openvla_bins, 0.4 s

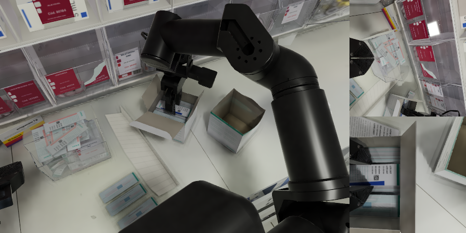R -4 -31 913, -1 61 79, -38 73 -57, 36. L -301 103 494, -2 -26 96, 100 0 2, 0. Camera 796, 1 -61 -79

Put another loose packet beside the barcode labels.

128 127 123 128 128 128 63 128 128 128 128 128 128 0
